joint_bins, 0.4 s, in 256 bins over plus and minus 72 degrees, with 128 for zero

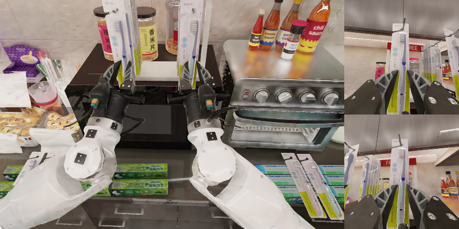R joints -42 -56 43 -115 43 10 -44, 567 -64 427, 89 17 42, 19 -98 -1, 20. L joints 40 -46 -41 -119 -50 6 50, 562 113 425, 91 -10 41, -11 -99 1, 20. Camera 82 -42 696, 74 5 -68, 6 -100 0

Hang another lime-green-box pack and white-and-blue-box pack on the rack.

135 117 125 146 123 126 127 0 121 117 131 146 133 128 129 0
